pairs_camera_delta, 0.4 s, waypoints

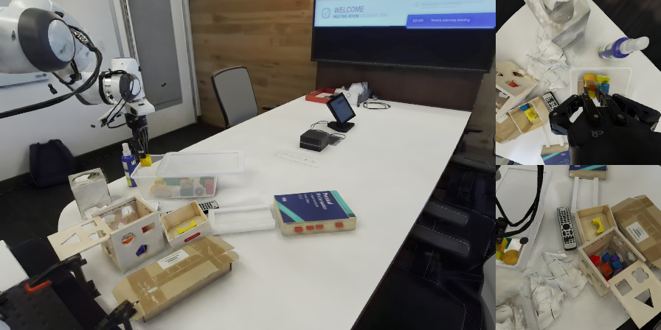R -394 -42 1123, 2 89 46, -2 -46 89, 23. Camera 643, -3 -89 -45

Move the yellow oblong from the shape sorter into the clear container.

position x=+2 y=+69 z=+41 rotation rx=+0.3 ry=+0.1 rz=-0.1 grip=-23
